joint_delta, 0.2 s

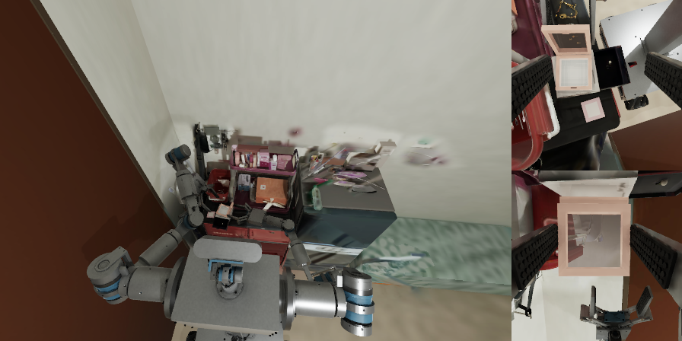R joints 121 -88 -114 -57 93 55 91, 486 105 80, 27 94 -20, -96 27 -1, 69. L joints 16 114 43 64 -151 132 117, 462 189 176, -15 -49 -86, -96 28 0, 87. Camera -123 -63 1204, 64 3 -77, 8 -100 3

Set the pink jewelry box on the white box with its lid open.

R500499500504503501496490 L498505501495498494496502
